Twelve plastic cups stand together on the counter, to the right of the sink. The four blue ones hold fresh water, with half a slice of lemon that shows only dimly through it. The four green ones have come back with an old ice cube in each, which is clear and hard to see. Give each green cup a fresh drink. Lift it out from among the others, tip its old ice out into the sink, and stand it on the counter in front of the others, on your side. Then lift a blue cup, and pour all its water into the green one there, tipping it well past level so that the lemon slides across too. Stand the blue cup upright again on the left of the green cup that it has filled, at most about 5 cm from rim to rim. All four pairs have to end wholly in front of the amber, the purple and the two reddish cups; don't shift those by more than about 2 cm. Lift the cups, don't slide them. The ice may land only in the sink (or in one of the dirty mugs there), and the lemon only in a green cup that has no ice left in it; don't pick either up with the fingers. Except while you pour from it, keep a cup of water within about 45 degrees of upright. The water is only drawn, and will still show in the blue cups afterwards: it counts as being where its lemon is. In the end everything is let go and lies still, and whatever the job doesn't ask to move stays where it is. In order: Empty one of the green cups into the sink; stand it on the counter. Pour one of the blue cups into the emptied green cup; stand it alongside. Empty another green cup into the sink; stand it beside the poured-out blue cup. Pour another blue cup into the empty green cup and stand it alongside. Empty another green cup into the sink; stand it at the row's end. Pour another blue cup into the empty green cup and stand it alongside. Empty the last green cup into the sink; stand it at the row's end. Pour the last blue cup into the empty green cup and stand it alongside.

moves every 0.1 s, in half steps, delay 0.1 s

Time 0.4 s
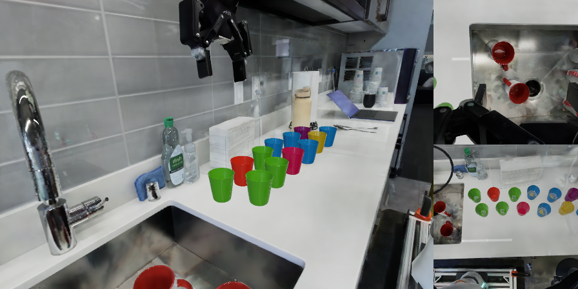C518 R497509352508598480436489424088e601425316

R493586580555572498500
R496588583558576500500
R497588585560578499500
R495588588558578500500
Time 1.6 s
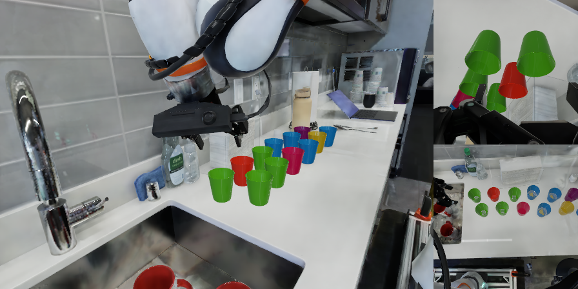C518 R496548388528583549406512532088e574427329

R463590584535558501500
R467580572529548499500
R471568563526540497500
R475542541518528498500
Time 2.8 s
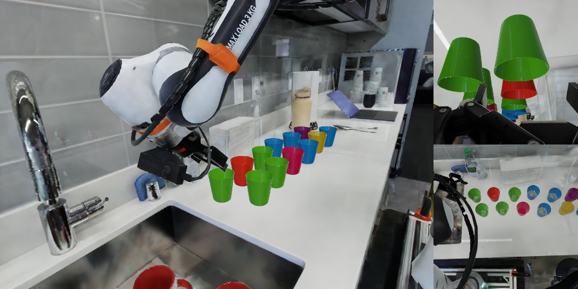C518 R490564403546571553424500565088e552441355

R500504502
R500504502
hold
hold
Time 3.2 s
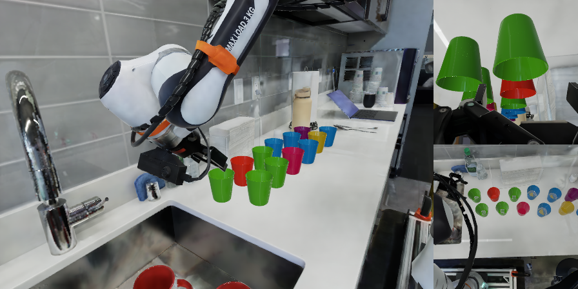C518 R490565403547571553424501565088e551441355

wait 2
R501512506
R504526509
R510546516
R515562519
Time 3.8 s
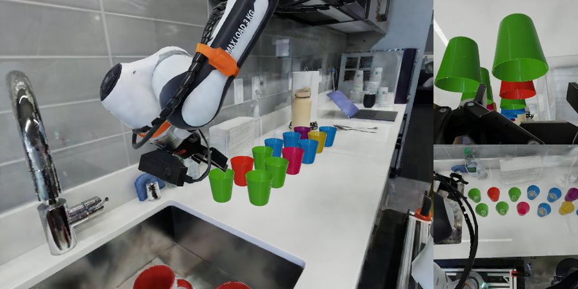C518 R491566404547570554424501565088e551442356

R519562520
R519556520
R519542520497500505500
R522528521498498507500
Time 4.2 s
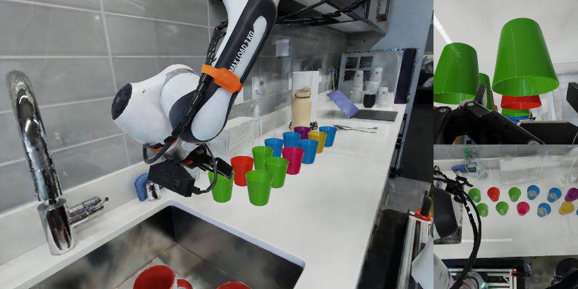C518 R495574408549569554425502566088e548445359

R519518518498498507500
R518514514496498507500
R514510507496498507500
R511508501495498505500e512486491
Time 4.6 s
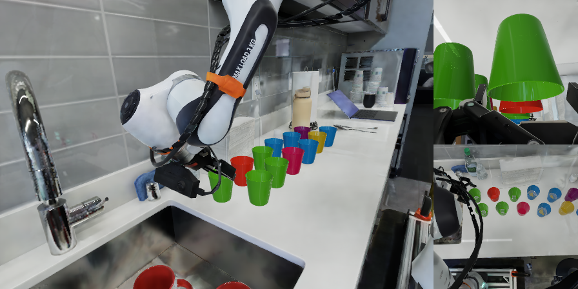C518 R497576411549568554425501566088e548446360

R510508498495498505500e510486489
R509506494495496505500
R506504490495496505500
R505502488495496505500
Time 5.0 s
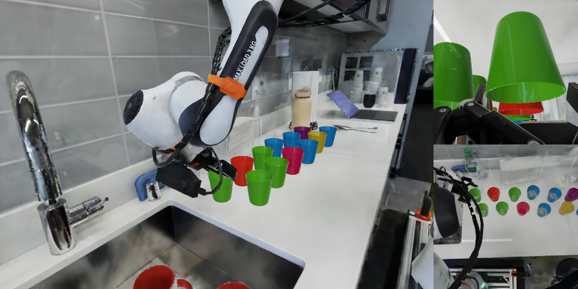C518 R497576413549569554426501567088e548446360

R508498490
R509492494
R505490497498500500460
R503492497500500500460
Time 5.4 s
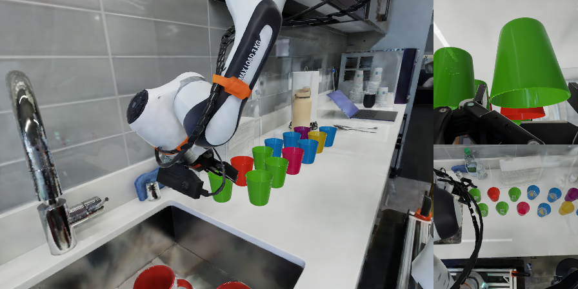C518 R497577411546571553424500566086e549445360

R501496498498500500460
R501502496498500499460
R500480498498500499460
R500458500498500499460
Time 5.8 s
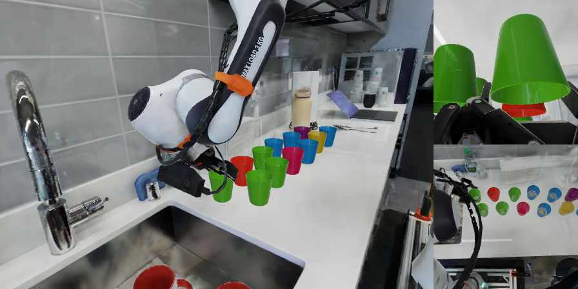C518 R498576411546571554424500565078e550444358

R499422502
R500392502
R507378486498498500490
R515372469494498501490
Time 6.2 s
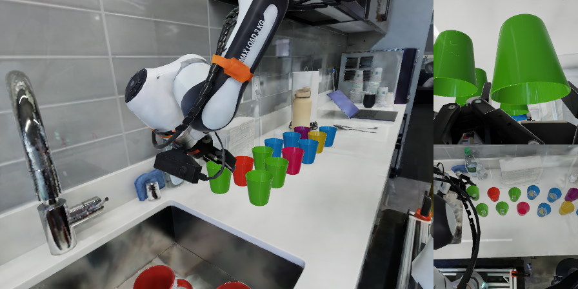C518 R497570411545572552424500565078e553441356

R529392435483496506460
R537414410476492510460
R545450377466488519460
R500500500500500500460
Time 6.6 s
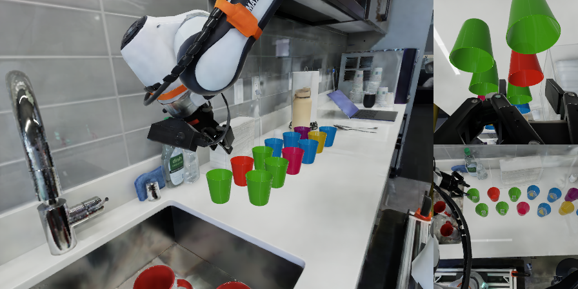C518 R497552401540580545423502564044e564431343

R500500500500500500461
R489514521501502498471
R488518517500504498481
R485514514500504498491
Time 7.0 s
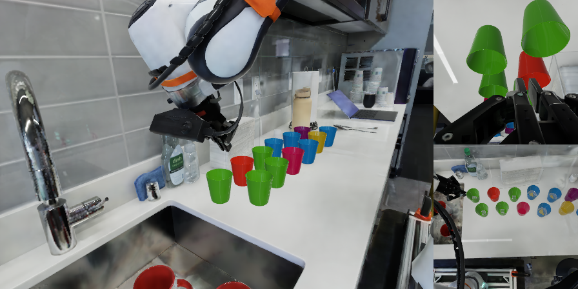C518 R499550396537582543422502562005e569428337

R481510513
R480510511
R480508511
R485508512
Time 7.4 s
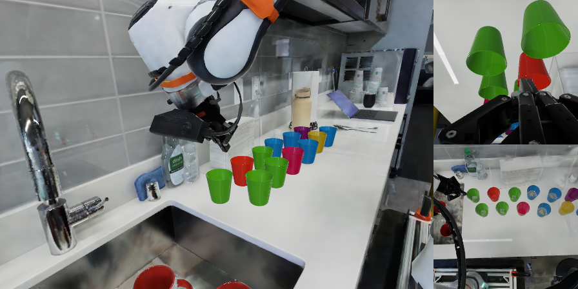C518 R498551397537583543422503562001e569428338

R492506510
R500504506
hold
R504496499
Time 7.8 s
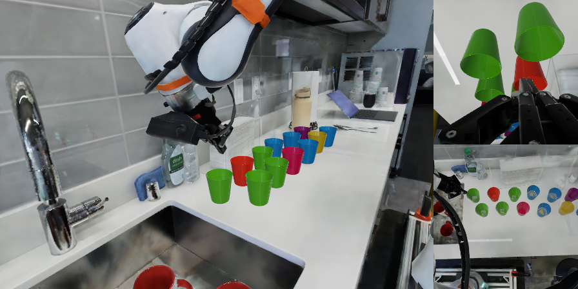C518 R497552398538583542423503563001e567430341

R504494499
R504494499
R504496499
R504496499
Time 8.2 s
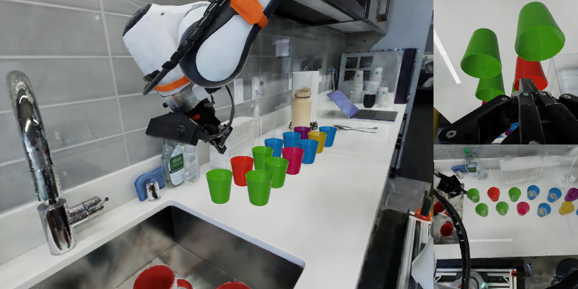C518 R497552398538582542423503564001e566430342

R489516505507500496540
R476538512515502492540
R458564515518504489540
R444588514517506487540
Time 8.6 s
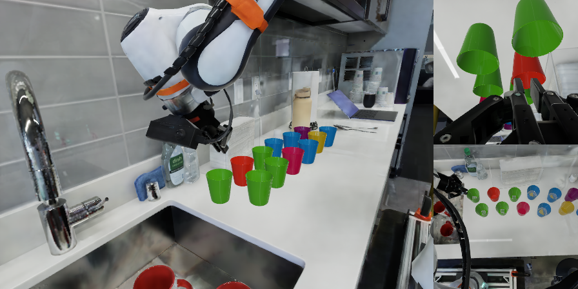C518 R497552400539580546423502564014e565430342

R440594515515508486540
R440594517513508486540
R456570513508506490540
R469546510503504495536
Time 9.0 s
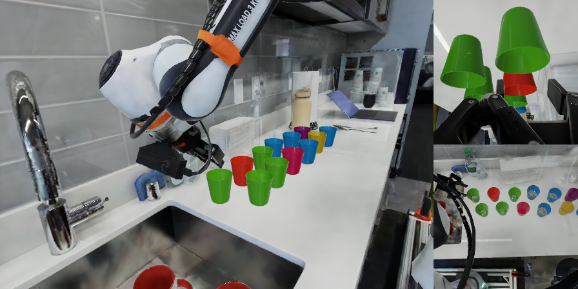C518 R490563402546572553425500566057e553440353

R483524504500502498527
R490508502500502498517
R494502501500500498508
R496504499
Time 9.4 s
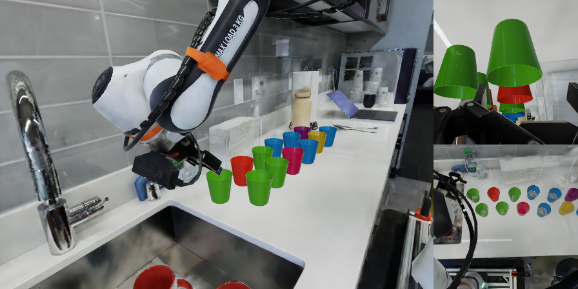C518 R487567403547571553426500567088e548444356

R499506496
R499508496
R501506496
R500504498
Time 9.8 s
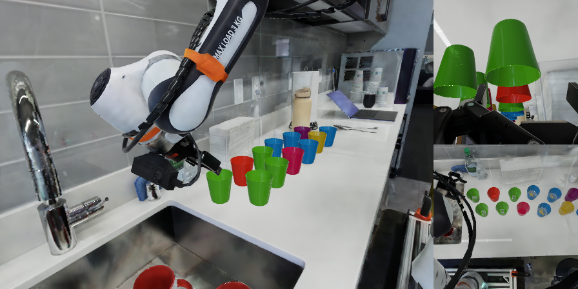C518 R487567403548570553425500567088e547444356

hold
hold
hold
hold
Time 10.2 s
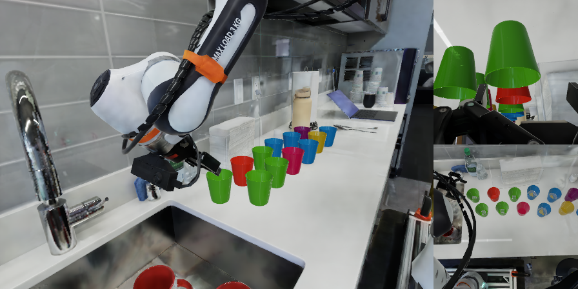C518 R486568403548570553426500567088e547445356

hold
R509494494
R514488488498498500500
R517486487
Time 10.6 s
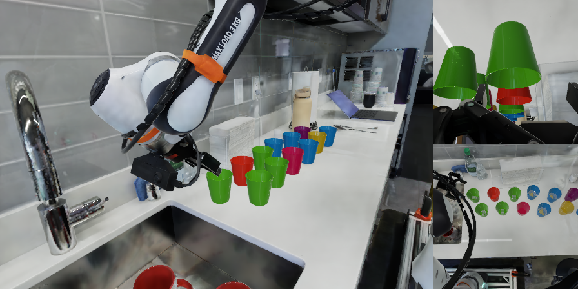C518 R487568402548571552426501567088e547445356

R519482485
R520490491
R522498497
R526518506
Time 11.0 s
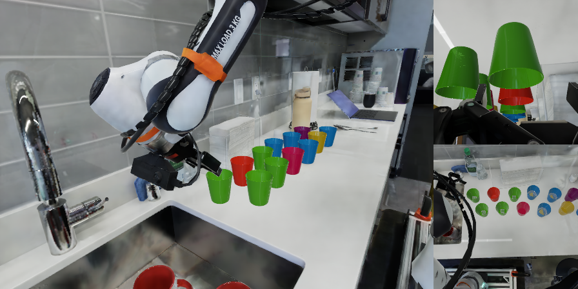C518 R487568402548571551426502567088e547445356

R531536515
R535546524
R534552529501496506500e504502507
R533546533502496508500e507498504
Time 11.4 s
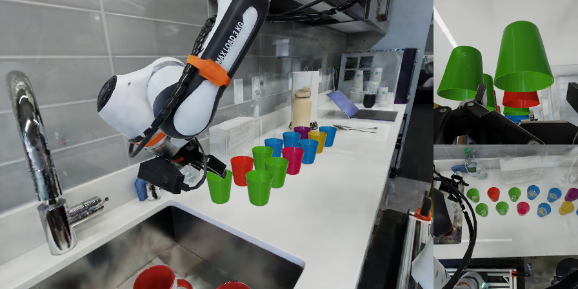C518 R491571403550570551426504567088e547445357

R533534533504496507500
R525522527504494507500
R518514520504494507500
R509508512504494507500
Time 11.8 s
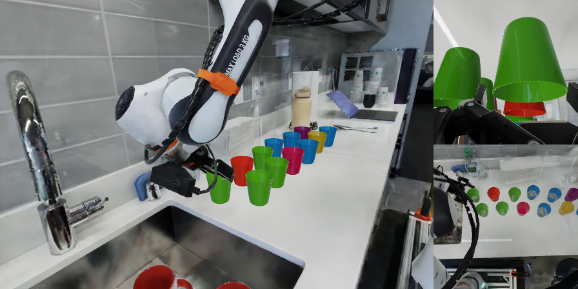C518 R495576408550570550427505568088e547446358

R506506507504494507500
R503504503504494507500
R502504501504494507500
R504504501504494507500
R504504501504494507500
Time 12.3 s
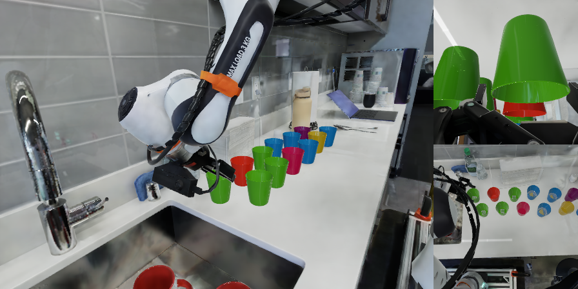C518 R496576409550570550426504568088e547446358

R506502500504496507500
R507496502503498505500
R507492502503500503460
R503492503500500502460
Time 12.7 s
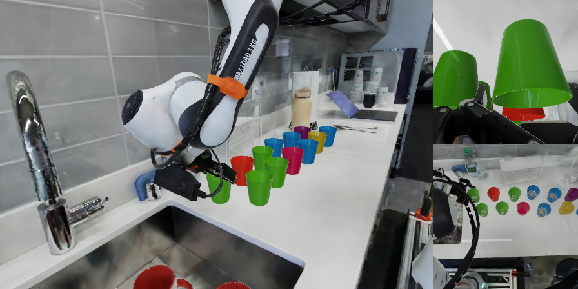C518 R496577409547571553424502566086e548445358

R500494502500500502460
R500498500500500500460
R500502498500500500460
R498502499500500500460
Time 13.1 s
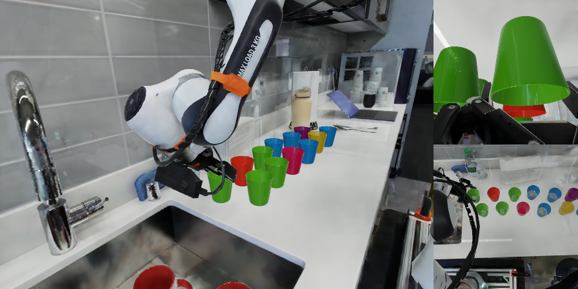C518 R497576409546571553424500566078e549444357

R498502499
R496502499
R496502499
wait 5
R498480500
R498458500
R500422502
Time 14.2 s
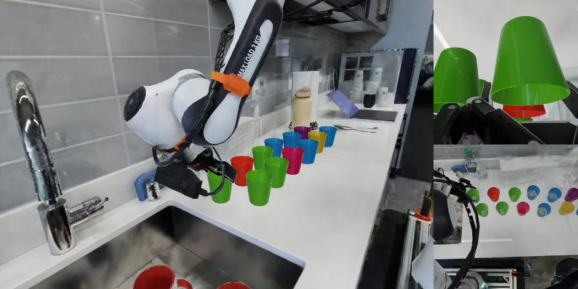C518 R497576409546571553424500565078e549443357

R502390501
R512372483493500498490
R522364464487498499490
R534384430478494503490
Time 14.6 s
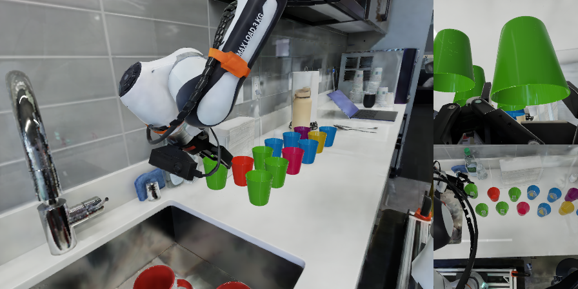C518 R494564410544572553424498565078e554439352

R547404401471492509490
R557440366459486519490
R561468342453482526490
R566484329448480530490
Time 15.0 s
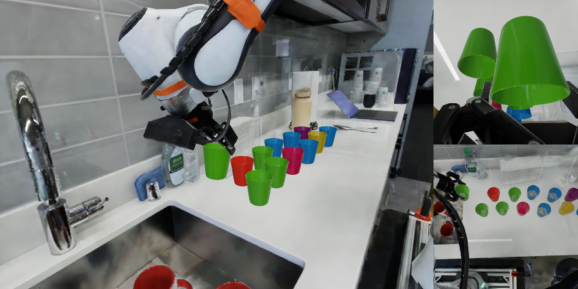C518 R495553398539581544423502564078e564431342

R565492325449480534490
R548502329449480536490
R528510332450478537490
R498526338448478540490
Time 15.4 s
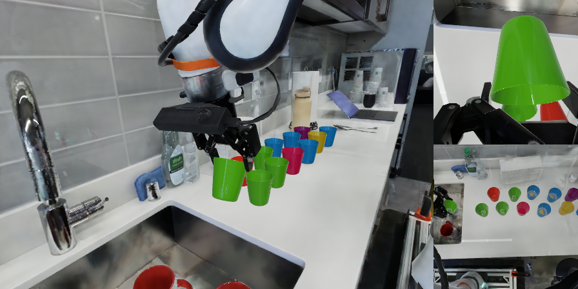C518 R502554369521596518417508555078e581425322

R474540341446478540490
R454550353448480538490
R443558364449482536490
R442554385454484528490
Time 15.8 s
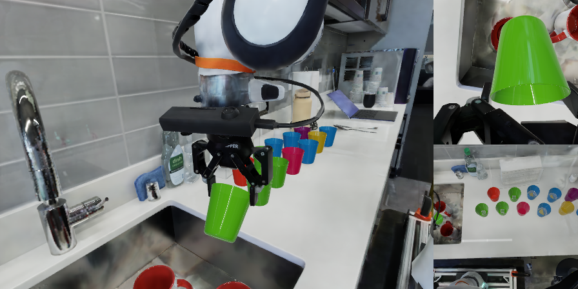C518 R499560345501600493411504545078e588425318

R444554401460486522490
R458538439473490515490
R468522465484494508490
R475508482489496505490
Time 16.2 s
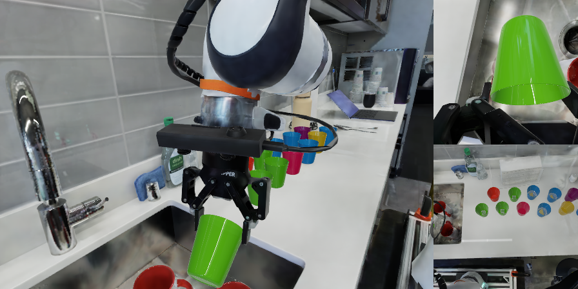C518 R494568332491597476408501539078e582425322

R476498487491498506490
R476494487493498506490
R479494489495498503490
R483496490
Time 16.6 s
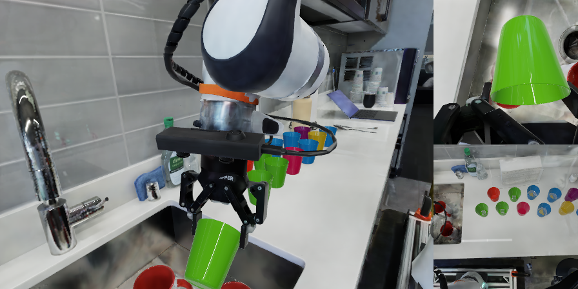C518 R493568331490596474408501539078e580425323

R488500493
R495502495
hold
hold
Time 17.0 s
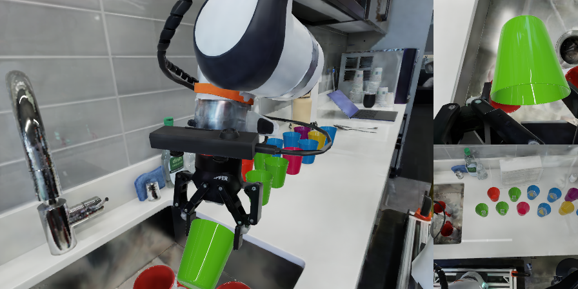C518 R490568330489596473408501538078e579425324

hold
R504498499
R504496499
R504496499
R504496499
R504496499
R504496499
R503496497487500505490
R501496496476500510490
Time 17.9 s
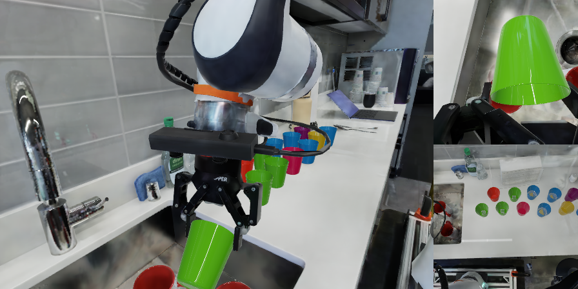C518 R490568330490595472408501538078e578425325

R499494496461500516490
R498494499452500521490
R493494498442500525490
R492498500437500528490
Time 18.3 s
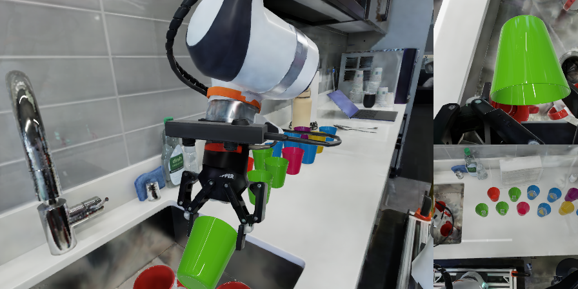C518 R491567327482587453407501538078e578425327

R491502506433502529490
R490508509433502527490
R490512511442502523490
R490518511449502519490
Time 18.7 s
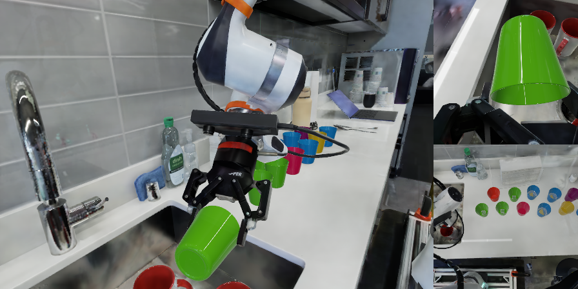C518 R491563326470562427407499538078e572427335

R494520510464500511490
R500520508474500504490
R519514520491502496490
R538508529503504489490
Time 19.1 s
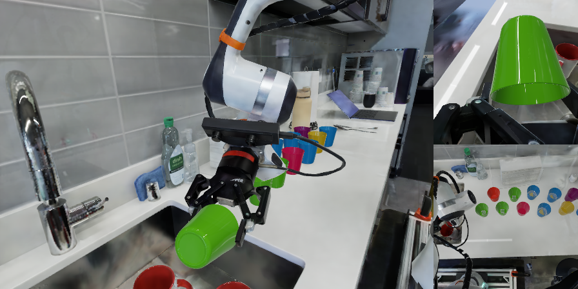C518 R490564327465545417407499538078e564431344

R572498550516504482490
R606490568526506473490
R636484589538510464490
R652480604547514459490
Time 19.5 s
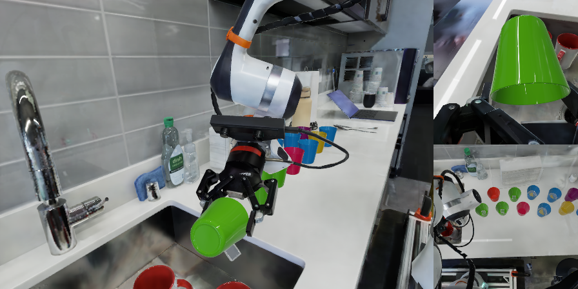C518 R497564335468550420408501538078e568430343

R657482615551516458490
R654486620554518460490
R646498628554518460490
R639506634554518460490
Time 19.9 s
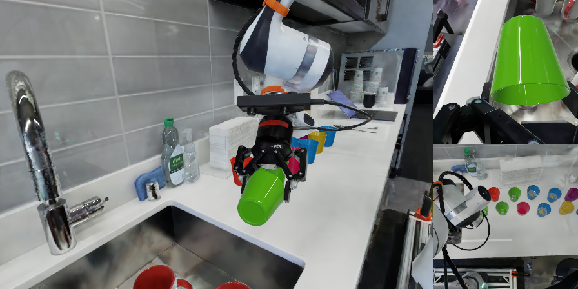C518 R517561353475572435410508543078e584425334

R634514639554518460490
R631516644552518460490
R630516647552518460490
R626516648552516460490
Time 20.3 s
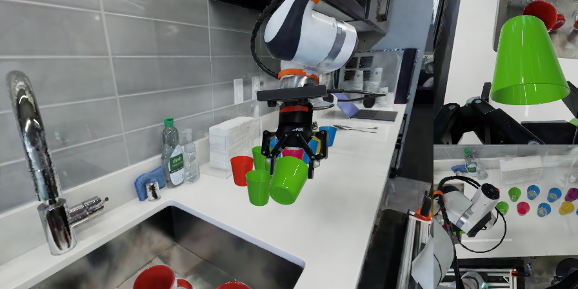C518 R535562374487589456415513551078e593424326

R624514648552516462490
R620512647552516462490
R618510650550514463490
R614510651550514463490
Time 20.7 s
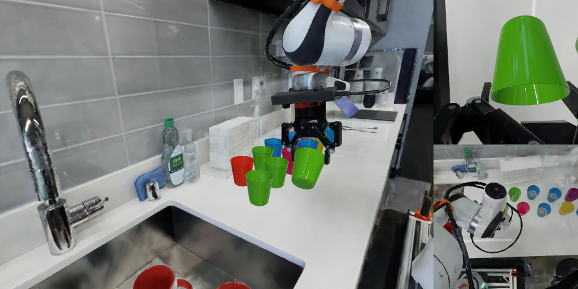C518 R554563396503598480421515560078e593424326

R611512652550512463490
R607516654549512465490
R601518656549512465490
R597520657547510467490
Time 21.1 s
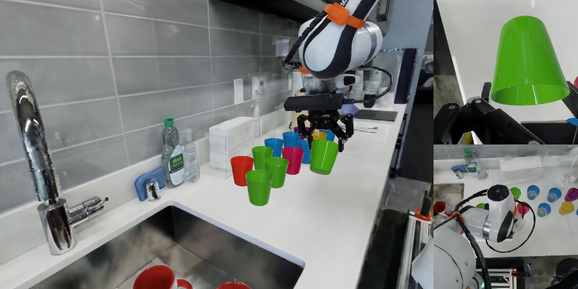C518 R574563418522598504428513568078e592424329

R594520658546510468490
R590522659546510470490
R586524662545508472490
R584528662545506474490
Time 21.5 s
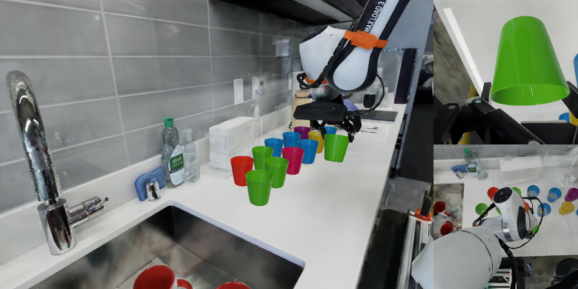C518 R592562439542587525435510575078e590426341

R584532660538504480490
R585534658533504483490
R585534658522502488490
R587534657516500492490
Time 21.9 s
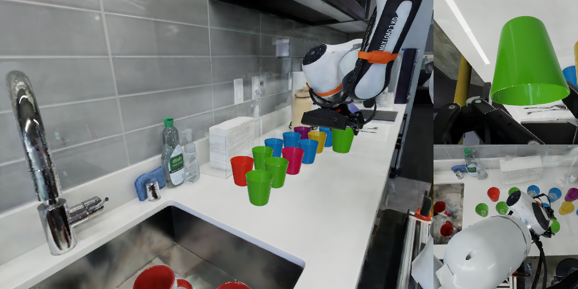C518 R609562461554575539439503579078e590431357

R585536656509498496490
R580540655504496501490
R567554642501492506490
R558564632498490507490
